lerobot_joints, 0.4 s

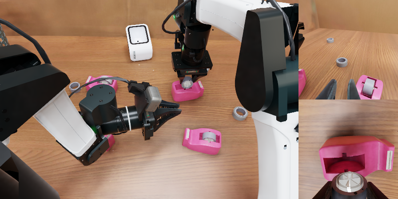R joints 16 128 111 -73 1 10, 428 -136 80, 5 0 -100, 10 -100 1, 34. L joints -35 117 33 81 40 1, 286 -87 123, 25 -97 -2, -97 -25 2, 14. Camera -22 -31 545, 63 1 -78, 2 -100 0
{"right_j1.pos": 15.6, "right_j2.pos": 128.2, "right_j3.pos": 111.2, "right_j4.pos": -72.7, "right_j5.pos": 0.7, "right_j6.pos": 10.3, "right_grip.pos": 33, "left_j1.pos": -34.9, "left_j2.pos": 117.0, "left_j3.pos": 32.9, "left_j4.pos": 80.9, "left_j5.pos": 39.8, "left_j6.pos": 1.3, "left_grip.pos": 13}

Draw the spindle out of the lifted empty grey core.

{"right_j1.pos": 16.4, "right_j2.pos": 112.7, "right_j3.pos": 100.1, "right_j4.pos": -75.1, "right_j5.pos": 4.8, "right_j6.pos": 50.5, "right_grip.pos": 28, "left_j1.pos": -35.5, "left_j2.pos": 117.3, "left_j3.pos": 33.7, "left_j4.pos": 80.3, "left_j5.pos": 39.1, "left_j6.pos": 1.2, "left_grip.pos": 12}
